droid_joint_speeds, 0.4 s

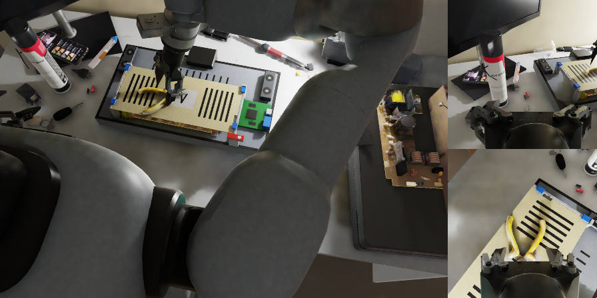R joints 23 68 -81 87 32 -20 -58, 411 30 122, -18 29 -94, 84 54 0, 73. L joints 128 -71 -74 -136 -29 30 32, 304 330 182, 79 -25 -56, -28 -96 2, 102. Camera -36 -206 865, 39 7 -92, 17 -99 0

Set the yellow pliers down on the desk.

[-0.01, 0.01, 0.00, 0.00, -0.01, 0.00, 0.00, 0.33, 0.00, 0.00, 0.00, 0.00, 0.00, 0.00, 0.00, 0.00]
